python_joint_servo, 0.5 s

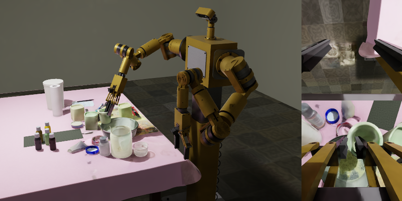R joints -22 89 54 -66 25 97 30, 578 -38 154, 44 19 -88, 34 -94 -3, 15. L joints 34 50 -63 -114 -78 135 -70, 344 481 107, -2 -2 -100, 0 -100 2, 91. Camera 927 1681 861, -32 -88 -34, -94 34 0
right.servo_j([-0.388, 1.559, 0.935, -1.144, 0.439, 1.694, 0.523])
right.gripper.move(0.015)
left.servo_j([0.590, 0.871, -1.103, -1.986, -1.367, 2.363, -1.217])
left.gripper.move(0.091)

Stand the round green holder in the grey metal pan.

right.servo_j([-0.471, 1.506, 0.859, -1.388, 0.573, 1.748, 0.404])
right.gripper.move(0.000)
left.servo_j([0.591, 0.878, -1.098, -1.988, -1.364, 2.362, -1.224])
